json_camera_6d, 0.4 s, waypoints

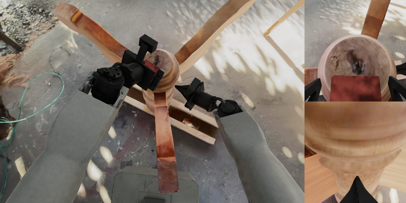R 103 -57 650, -74 -44 50, 58 -80 16, 0. L -7 -118 530, 45 -39 80, 80 57 -17, 89. Camera 1260, -5 -23 -97
{"right": {"position": [0.103, -0.057, 0.650], "rotation": [-0.328, -0.410, -0.851, 0.581, -0.798, 0.160], "gripper": 0.000}, "left": {"position": [-0.007, -0.118, 0.530], "rotation": [0.391, -0.722, -0.571, 0.802, 0.572, -0.173], "gripper": 0.089}}

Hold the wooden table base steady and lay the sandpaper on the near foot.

{"right": {"position": [0.096, -0.059, 0.648], "rotation": [-0.323, -0.410, -0.853, 0.582, -0.797, 0.163], "gripper": 0.000}, "left": {"position": [-0.005, -0.118, 0.532], "rotation": [0.395, -0.719, -0.572, 0.798, 0.577, -0.175], "gripper": 0.082}}
